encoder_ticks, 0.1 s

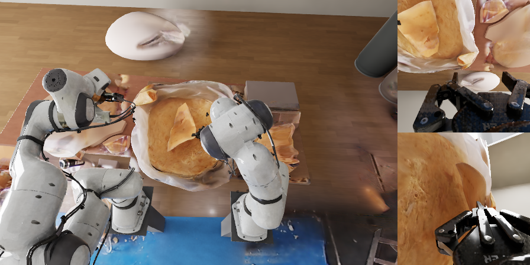R joints 73 28 -49 -154 126 103 -58, 368 7 172, 21 89 -41, 34 33 88, 3. L joints 0 -63 11 -161 6 126 2, 347 364 500, 47 -2 -88, -1 100 -3, 87. Camera -195 -38 1245, 48 2 -88, 5 -100 1
2883,2363,1490,300,3480,3223,1387,3,2052,1327,2176,220,2117,3478,2074,87

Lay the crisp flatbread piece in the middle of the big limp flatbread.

2882,2367,1491,302,3482,3221,1386,43,2052,1327,2176,220,2117,3478,2074,84
